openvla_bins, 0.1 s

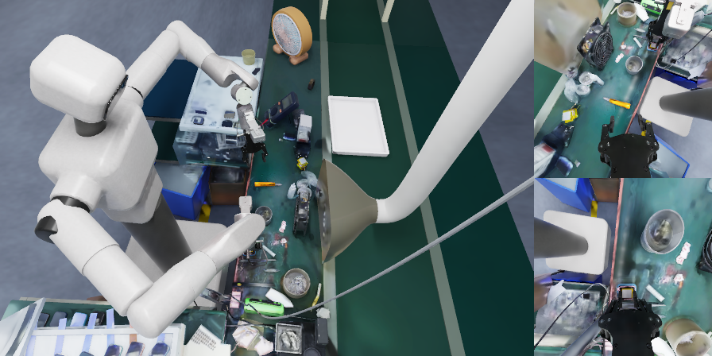R -62 251 1127, -1 41 91, 100 -6 3, 23. L -42 -67 1225, 18 87 45, -93 30 -21, 57. Camera 1099, 0 -56 -83

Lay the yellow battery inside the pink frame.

128 128 128 128 128 128 63 128 128 128 128 128 128 208
